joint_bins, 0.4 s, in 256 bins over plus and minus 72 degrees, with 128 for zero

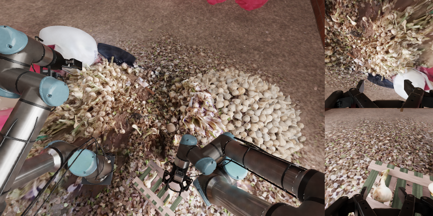R joints 125 -114 159 -105 -56 44, -102 -75 186, -67 22 -71, 30 95 0, 72. L joints 72 -126 111 -103 -81 -17, 377 412 579, 50 1 -87, -1 100 0, 87. Camera -142 -22 1130, 50 1 -87, 2 -100 0

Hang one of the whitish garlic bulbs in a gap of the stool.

129 130 129 124 128 129 95 128 128 128 128 128 128 255
